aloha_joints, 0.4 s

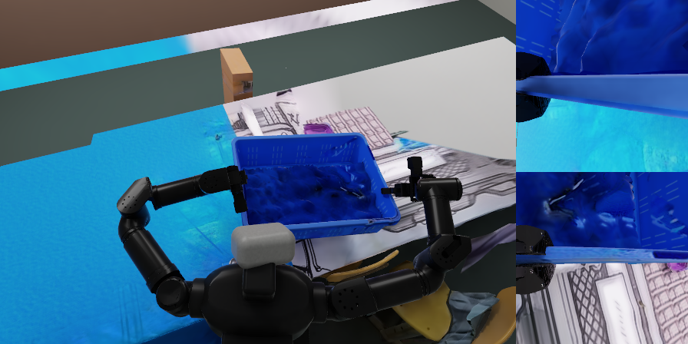R joints -100 -74 92 -68 -72 60 36, 531 -540 299, 47 26 -84, 19 -96 -19, 4. L joints 82 136 85 -111 -31 -3 -76, 543 102 326, 52 0 -85, -21 97 -12, 5. Camera -194 6 1452, 57 1 -82, 3 -100 1
[1.431, 2.377, 1.476, -1.933, -0.536, -0.045, -1.323, 0.05, -1.753, -1.294, 1.612, -1.182, -1.252, 1.055, 0.634, 0.04]

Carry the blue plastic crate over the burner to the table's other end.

[1.425, 2.412, 1.487, -1.945, -0.543, -0.009, -1.337, 0.00, -1.762, -1.296, 1.620, -1.123, -1.218, 1.031, 0.718, 0.00]
